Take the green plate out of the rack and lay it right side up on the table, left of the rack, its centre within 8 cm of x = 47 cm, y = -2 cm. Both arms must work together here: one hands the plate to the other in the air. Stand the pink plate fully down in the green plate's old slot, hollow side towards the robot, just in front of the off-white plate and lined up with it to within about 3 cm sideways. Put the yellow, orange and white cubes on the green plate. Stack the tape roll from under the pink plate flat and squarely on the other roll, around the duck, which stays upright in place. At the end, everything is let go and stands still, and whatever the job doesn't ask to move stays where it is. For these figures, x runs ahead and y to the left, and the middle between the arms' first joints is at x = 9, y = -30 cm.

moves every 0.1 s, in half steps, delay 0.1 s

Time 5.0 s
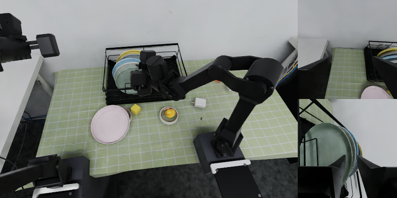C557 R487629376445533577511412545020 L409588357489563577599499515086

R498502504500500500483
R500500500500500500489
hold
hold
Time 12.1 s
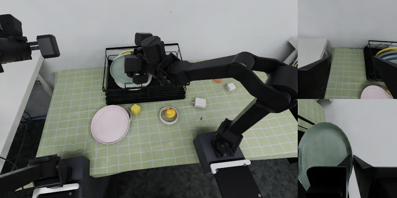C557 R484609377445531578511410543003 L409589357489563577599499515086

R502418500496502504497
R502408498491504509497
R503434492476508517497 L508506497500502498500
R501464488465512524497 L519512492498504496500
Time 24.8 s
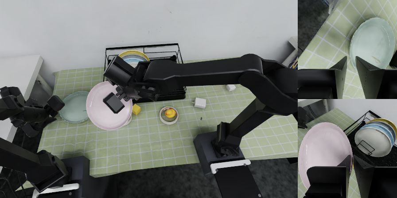C557 R478618341458573555567484572003 L395666333515591537569463562017

R514420550540472488498
R518428556542476487498
R517436558546478485498
R515450560546480483498
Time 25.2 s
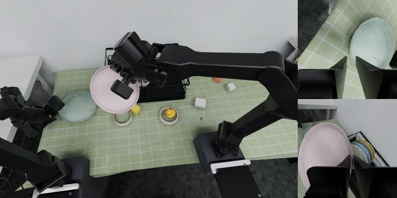C557 R480605350453562562552462577003 L395666333515591537569463562017

R517458564548484481498
R515468564547486477498
R513476562545488475498
R512484558539488478498
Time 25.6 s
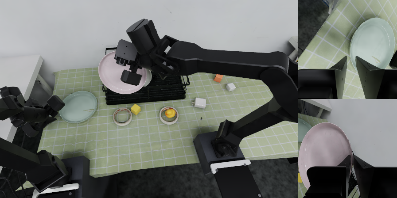C557 R483596364451545574532430564003 L395666333515591537569463562017

R508490549534488482498
R507496541526486485498
R506496539522484484498
R503498527515488490498
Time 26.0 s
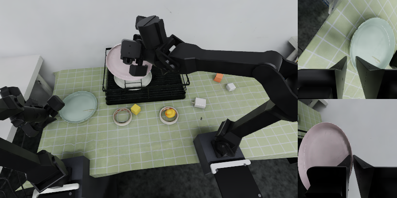C557 R486595374448535578517415550003 L395666333515591537569463562017

R500498516511492493498
R497498506
R500496502
hold
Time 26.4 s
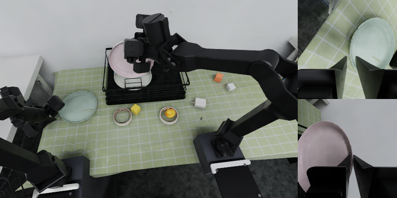C557 R486595377446533577511411545003 L395666333515591537569463562017

hold
R500496502
hold
hold
hold
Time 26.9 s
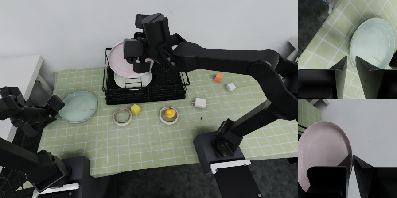C557 R486595377446533577511411545003 L395666333515591537569463562017

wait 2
R500512504
R499524508502498498498
R499548512504498498498
R497564510504498496498
R497574506
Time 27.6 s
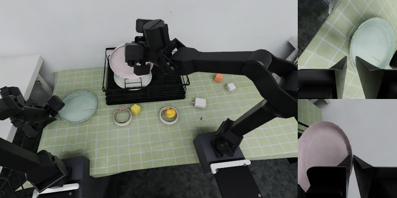C557 R486601379445532577510411544003 L395666333515591537569463562017

R500574498
R500576496
R500576496
R498566496
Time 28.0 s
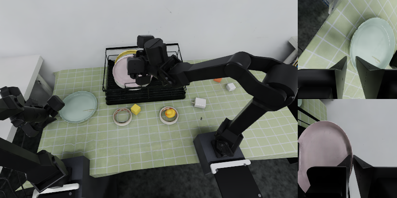C557 R486616378445532577509410543003 L395666333515591537569463562017

R500556496
R500544498
R500536498
R500528498
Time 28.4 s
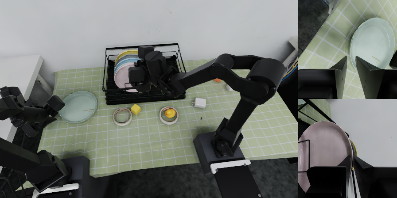C557 R486625377445531577509410542003 L395666333515591537569463562017

R500528496
R500514498
R500506500
hold
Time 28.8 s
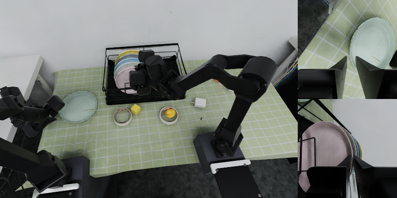C557 R486630377445532577509410543003 L395666333515591537569463562017

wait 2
R500500500500500500525
R500502500500500500525
R500500500500498500520
hold
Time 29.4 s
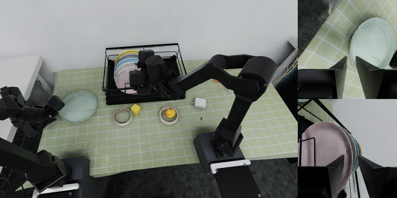C557 R486630377445531577509410543028 L395666333515591537569463562017

hold
hold
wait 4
R505494489 L508496501502506500500
R514492480 L516490504504510502500
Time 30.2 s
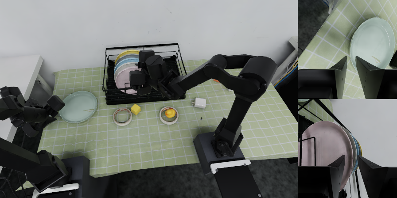C557 R486630377445532577509410543026 L396666333516591537569463562017

R529488461500502502500 L536480506509518505500
R542484448 L551472508513524508500
R565486445491510505500 L569468510517534512500
R582488449485516508500 L581466513520542514500
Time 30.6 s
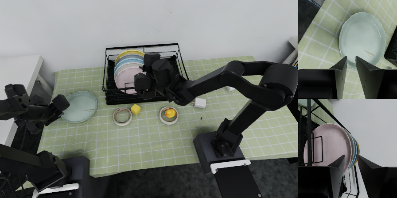C557 R493626369445531577510410543026 L403662334517589541579462549017

R599498459480524514500 L591474514522544515506
R607504466478526516500 L593480515522542515506
R609512476476528519507 L597490515522540515515
R609520482476530519507 L599498513523540513512
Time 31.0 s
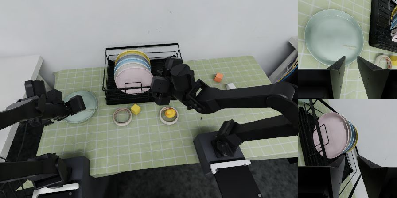C557 R512625361455537581527419551028 L421657337522584549593466516027

R608524490476530519508 L603508514523540513517
R607530494476528517500 L603516514521540512510
R606534502476530519507 L603518512521538512517
R602536506476530519500 L602516508521538512509
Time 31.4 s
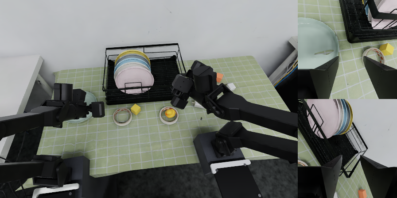C557 R534630359468546583549433556038 L442659340530579554595474485052

R602538510476530519507 L600514503522540515506
R601540512476528517500 L600514501520540514500
R601540516476528517507 L597512499520538514500
R601542516476528519500 L593508499521536512500
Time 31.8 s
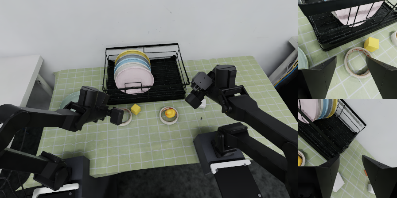C557 R555638361479556580569451553046 L462662341538574555589487456059

R601542518476530519508 L575506498517530510500
R602542520476530517505 L561504499513526508500
R602542524476530517508 L538504498509516505500
R602542524476528519500 L524502499506510503500
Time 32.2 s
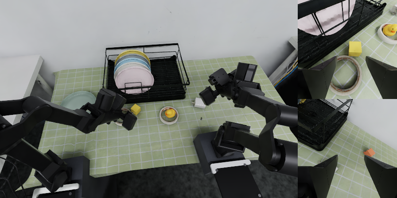C557 R575646364487567573585470543056 L476663341545571554578498437059

R600542525476528517500 L510500501
R602540528476530515500
R595540529478528516500
R591538529480526518500
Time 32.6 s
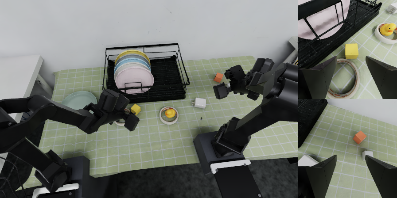C557 R595654369492577563595487528060 L478663341546571554576500435059

R576532525484522514500
R560526521486516513500
R541518515491510509500
R529510509495508506500
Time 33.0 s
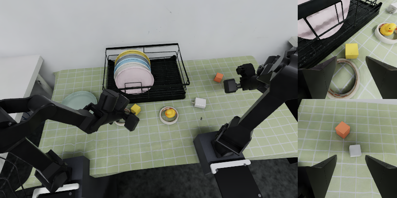C557 R609660373492583556599499516060 L478664341546571554576500435059

R510504503
hold
hold
hold
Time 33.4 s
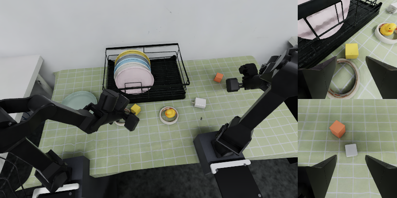C557 R611661374492583554599501513060 L478664341546571554576500435059

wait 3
L506508501
L511516505
L519526514
L524532523
L525534525
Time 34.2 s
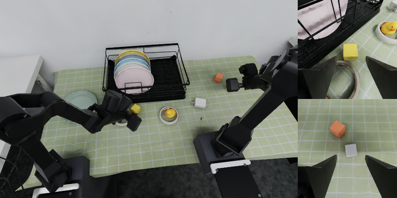C557 R611661374492583555599501513060 L481668342546571554576500435059

L523532527
L518524522500500502488
L512518515500500502488
L505510507500500500460
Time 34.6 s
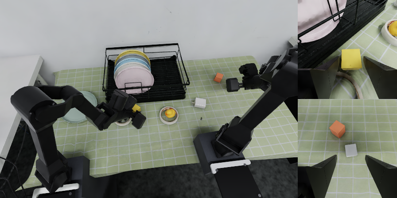C557 R611661374492583555599501513060 L485673347546571554576501435047

L502502502500500500460
L500500498500500500465
L500500500502500500474
L500500502500500500474
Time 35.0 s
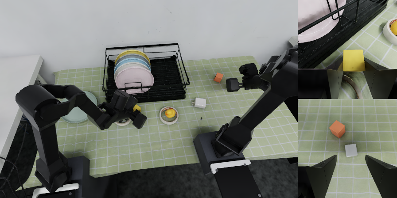C557 R611661374492583555599501513060 L485674348545571554576501435027

L500500500500500500474
hold
hold
hold
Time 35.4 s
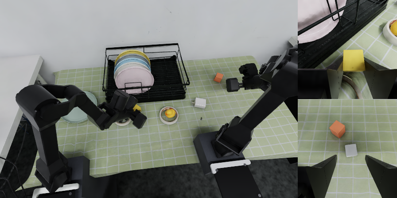C557 R611661374492583555599501513060 L485674348545571554576501435027

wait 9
L500486500
L500472500
L496442500
L494420499
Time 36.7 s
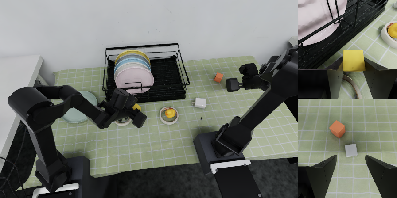C557 R611661374492583555599501513060 L485670347545571554576501435027

L466426494500490500490
L439444487500480500490
L407456485500472500490
L389462485500466500490
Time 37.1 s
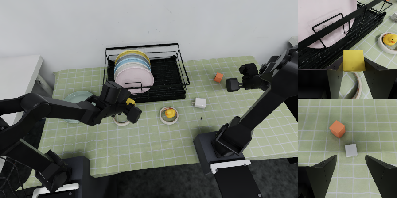C557 R611661374492583555599501513060 L477656346541571558581501442027

L379480488500464500490
L376494492500462500490
L379512504500462500490
L382524513500464500490
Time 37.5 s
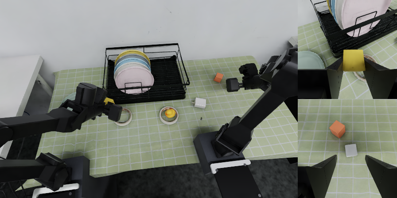C557 R611661374492583555599501513060 L453653344525571566593501464027

L384526531500464500490
L388524544500464500490
L397520555500466500490
L405520560500468500490
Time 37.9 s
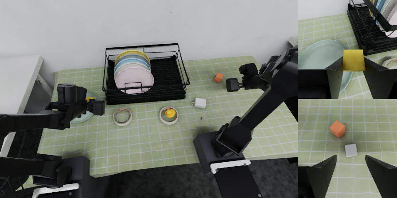C557 R611661374492583555599501513060 L430658350506571570599501490027

L423514556502474500490
L438512545500478500490
L460508530500486500490
L476504519500492500490
